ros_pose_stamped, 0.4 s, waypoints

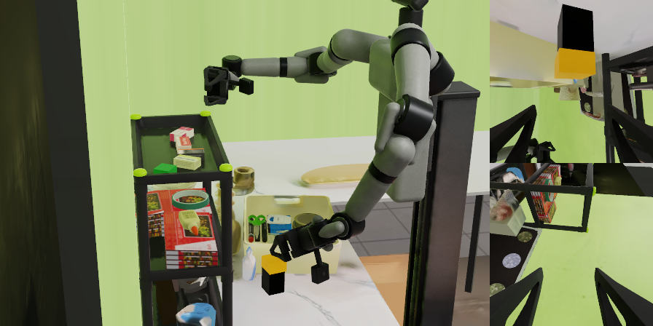R 470 -259 430, 43 90 -11, 0 12 99, 58. L 341 162 142, 40 -72 -56, 88 48 0, 79. Camera 753 1793 1003, -17 -92 -35, -98 19 0
right_pose: {position: {x: 0.4703, y: -0.2592, z: 0.4299}, orientation: {x: 0.147, y: 0.731, z: 0.646, w: 0.165}}
right_gripper: {position: 0.0583}
left_pose: {position: {x: 0.3410, y: 0.1622, z: 0.1416}, orientation: {x: 0.451, y: 0.760, z: -0.238, w: 0.403}}
left_gripper: {position: 0.0790}

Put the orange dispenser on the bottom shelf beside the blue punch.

right_gripper: {position: 0.0588}
left_pose: {position: {x: 0.3653, y: 0.1332, z: 0.0873}, orientation: {x: 0.447, y: 0.762, z: -0.237, w: 0.405}}
left_gripper: {position: 0.0805}
